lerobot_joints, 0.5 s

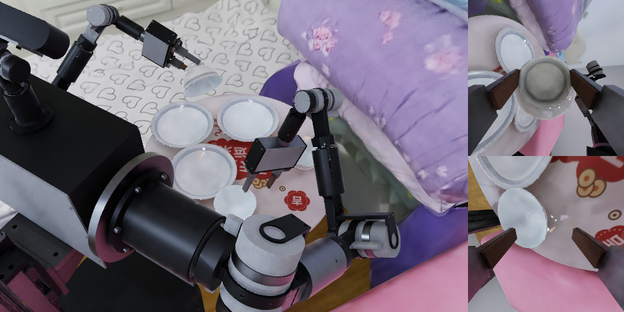R joints 150 -73 -125 -89 80 131 4, 359 -258 96, -32 20 -93, 79 -49 -37, 73. L joints -121 -96 111 -104 -55 83 -42, 571 93 212, 17 -90 -39, -14 -42 90, 60. Camera -252 -548 1059, 54 32 -78, 52 -85 0
{"right_j1.pos": 150.3, "right_j2.pos": -73.1, "right_j3.pos": -124.6, "right_j4.pos": -88.8, "right_j5.pos": 80.0, "right_j6.pos": 130.6, "right_j7.pos": 4.0, "right_grip.pos": 99, "left_j1.pos": -120.6, "left_j2.pos": -96.1, "left_j3.pos": 111.2, "left_j4.pos": -103.6, "left_j5.pos": -55.1, "left_j6.pos": 82.7, "left_j7.pos": -42.3, "left_grip.pos": 82}

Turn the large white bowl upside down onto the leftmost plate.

{"right_j1.pos": 150.3, "right_j2.pos": -73.1, "right_j3.pos": -124.6, "right_j4.pos": -88.8, "right_j5.pos": 80.0, "right_j6.pos": 130.6, "right_j7.pos": 4.0, "right_grip.pos": 99, "left_j1.pos": -122.8, "left_j2.pos": -84.9, "left_j3.pos": 135.5, "left_j4.pos": -112.5, "left_j5.pos": -43.2, "left_j6.pos": 82.4, "left_j7.pos": -14.8, "left_grip.pos": 26}
